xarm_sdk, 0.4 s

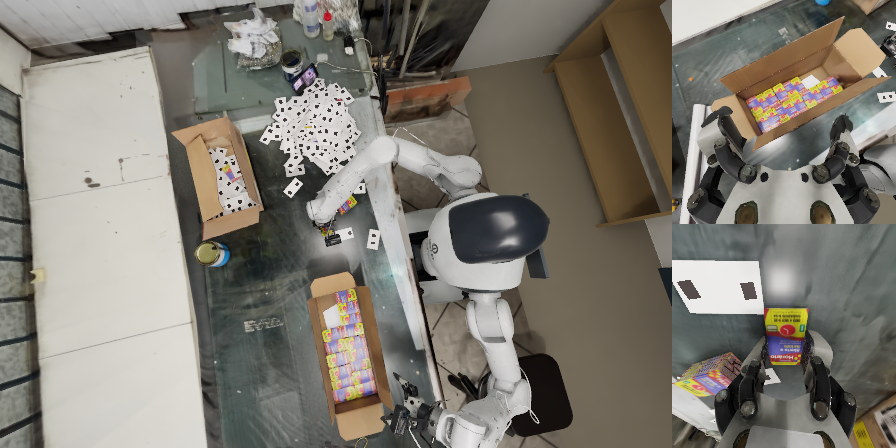R 496 -183 14, -2 14 -99, 99 16 0, 47. L 356 442 347, 75 -32 -58, -40 -92 0, 120. Camera 475 48 1388, -2 -17 -99, -99 12 0
right.set_servo_cartesian([496.3, -183.0, 14.4, 180.0, -7.9, 99.0])
right.set_gripper_position(330)
left.set_servo_cartesian([356.4, 441.7, 346.8, -179.6, -54.4, -24.0])
left.set_gripper_position(850)

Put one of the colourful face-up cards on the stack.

right.set_servo_cartesian([495.3, -183.4, 37.6, 180.0, -7.9, 94.4])
right.set_gripper_position(213)
